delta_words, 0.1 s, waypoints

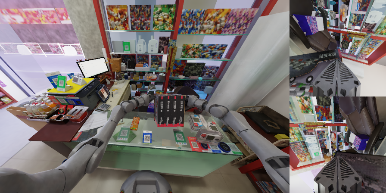R 366 477 662, -35 30 89, -1 95 -32, 0. L 102 482 664, 70 23 68, 1 -95 32, 0. Base. Camera 743, 0 58 81, 100 -1 0

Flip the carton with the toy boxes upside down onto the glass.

R left 1 up 5 near 21 tipnear 2 L left 1 up 4 near 21 tipnear 4 B500500500
